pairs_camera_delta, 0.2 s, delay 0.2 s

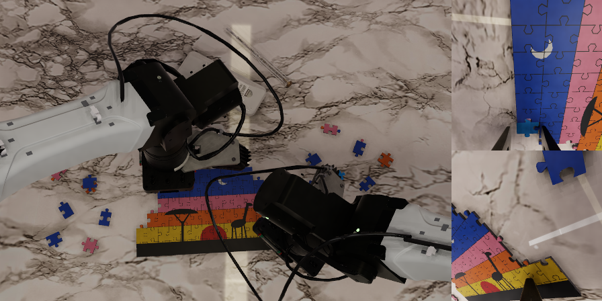R 62 114 852, -38 11 92, 71 67 21, 0. L -78 33 877, -1 35 94, 7 93 -35, 28. Camera 859, 2 -32 -95

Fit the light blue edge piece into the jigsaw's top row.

R: position x=+6 y=+4 z=+4 rotation rx=-1.0 ry=+1.4 rz=-0.5 | L: position x=+0 y=-10 z=-33 rotation rx=-0.5 ry=-0.2 rz=+0.1 grip=-1
